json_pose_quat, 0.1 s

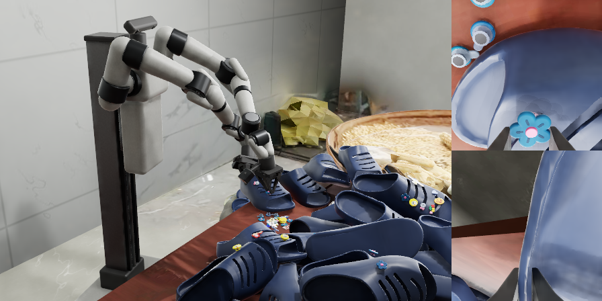R 371 76 59, 16 -59 -79, 75 59 -29, 7. L 482 -3 80, 10 13 -99, -79 61 0, 21. Camera 934 -1642 844, -33 88 -34, 94 35 0
{"right": {"position": [0.371, 0.076, 0.059], "rotation": [0.200, 0.375, 0.870, -0.251], "gripper": 0.007}, "left": {"position": [0.482, -0.003, 0.080], "rotation": [0.075, -0.442, 0.893, 0.035], "gripper": 0.021}}

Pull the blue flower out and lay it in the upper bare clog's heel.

{"right": {"gripper": 0.000}, "left": {"position": [0.479, -0.001, 0.102], "rotation": [0.070, -0.449, 0.890, 0.041], "gripper": 0.000}}
